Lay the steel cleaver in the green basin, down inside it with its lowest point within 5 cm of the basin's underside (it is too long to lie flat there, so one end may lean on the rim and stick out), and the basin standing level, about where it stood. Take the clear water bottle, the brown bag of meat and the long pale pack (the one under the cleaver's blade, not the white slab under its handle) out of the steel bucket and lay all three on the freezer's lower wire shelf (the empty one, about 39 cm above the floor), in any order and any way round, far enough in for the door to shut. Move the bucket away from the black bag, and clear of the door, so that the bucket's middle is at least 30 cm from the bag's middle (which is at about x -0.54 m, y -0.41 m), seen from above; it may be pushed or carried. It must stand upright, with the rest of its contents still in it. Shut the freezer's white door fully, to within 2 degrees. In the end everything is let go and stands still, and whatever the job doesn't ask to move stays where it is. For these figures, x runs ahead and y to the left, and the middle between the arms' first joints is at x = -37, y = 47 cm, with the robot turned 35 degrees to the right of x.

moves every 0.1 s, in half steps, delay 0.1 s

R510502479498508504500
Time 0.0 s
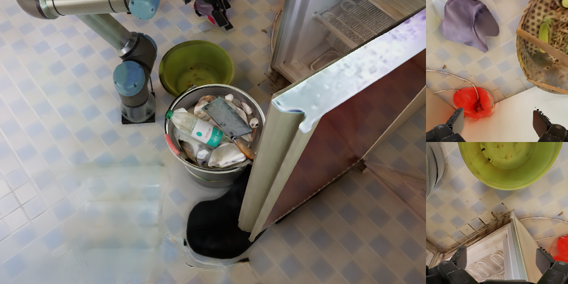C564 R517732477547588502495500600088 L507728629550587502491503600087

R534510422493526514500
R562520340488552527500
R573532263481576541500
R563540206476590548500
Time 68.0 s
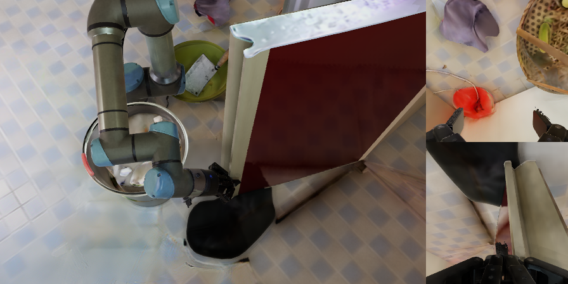C564 R521767351566569528462499592001 L507728629550587502491503600087

R466434610498490504500
R472434610500490502500
R474434610498490504500
R480432611498490504500
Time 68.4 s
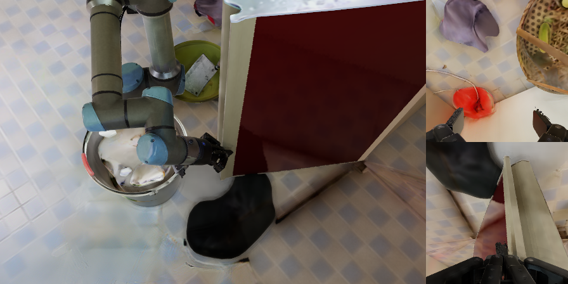C564 R515755371563571531456499590001 L507728629550587502491503600087

R484432613498490504500
R490434616498490504500
R492432614498490504500
R498432614498490504500
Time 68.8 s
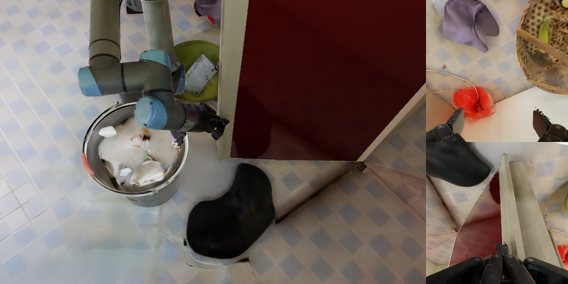C564 R513743391559573534451499587001 L507728629550587502491503600087

R502432612498492502500
R508432613498494502500
R512432613
R518430614498498502500
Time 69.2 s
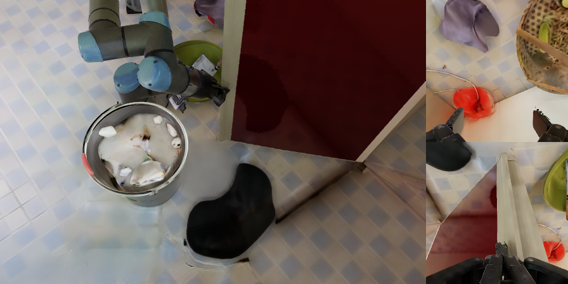C564 R514732409557574535448499585001 L507728629550587502491503600087

R520432614
R524432610498498502500
R528432610
R534434607500498502500
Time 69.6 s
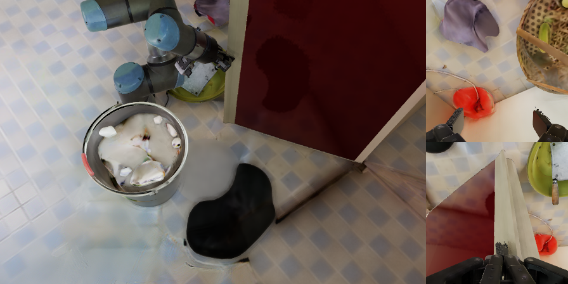C564 R517720429555575535447500585001 L507728629550587502491503600087

R535436603498498502500
R535440593
R536442587498498502500
R537448577
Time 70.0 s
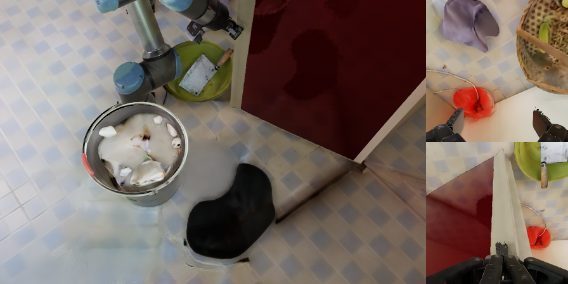C564 R524709447554576535446500584001 L507728629550587502491503600087

R537452573
R534460563500498502500
R530462556
R525478542
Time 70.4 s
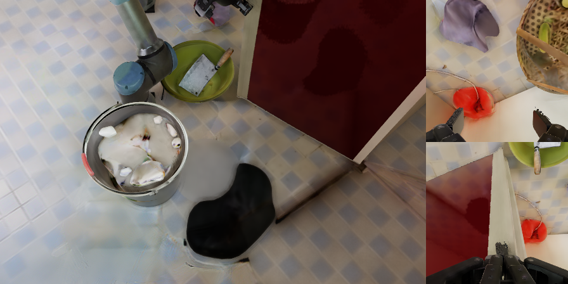C564 R530700459553577535445499584001 L507728629550587502491503600087

R522490534
R520500528
R518502527498498502500
R518502527
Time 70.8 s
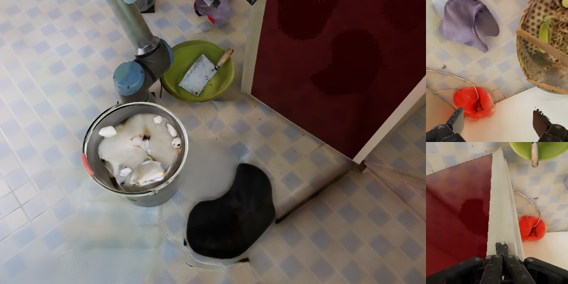C564 R535698466553577535445499583001 L507728629550587502491503600087

R518502527
R520500530
R516500525
R516502525
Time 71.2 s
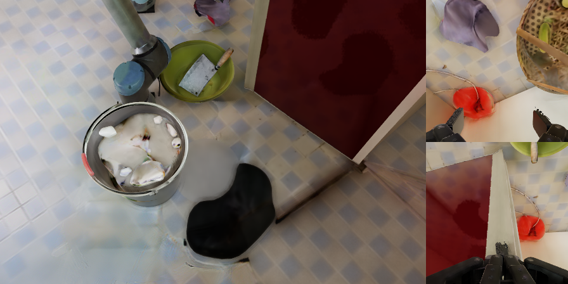C564 R537698470552578535444500583001 L507728629550587502491503600087

R516502523
R520502528
R520502528
R520500528500498502500
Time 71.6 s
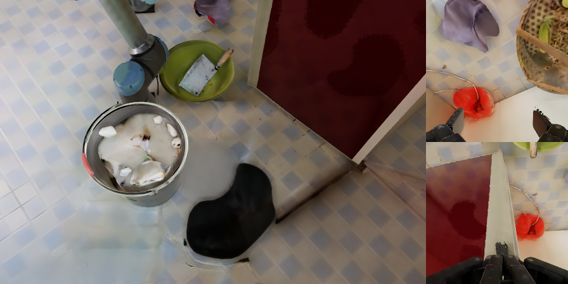C564 R541698475552578535444500583001 L507728629550587502491503600087

R520498528
R520498528
R516500525
R517500521
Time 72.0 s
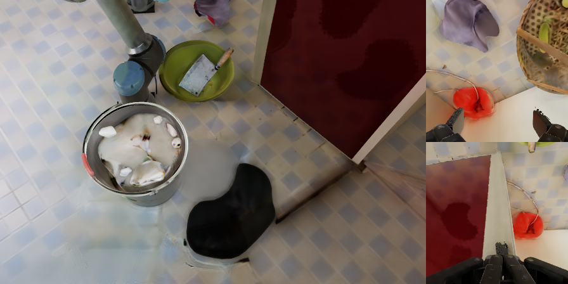C564 R544698480551578536444499583001 L507728629550587502491503600087

R517500517
R515500513
R509500509
R506498504
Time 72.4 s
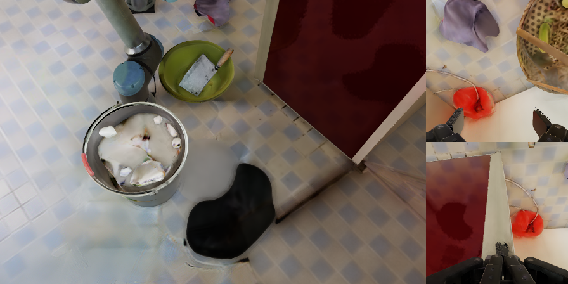C564 R547699483551578536444499583001 L507728629550587502491503600087

R504498504
R481478485500500500540
R458460467500500500540
R439444452500500500540
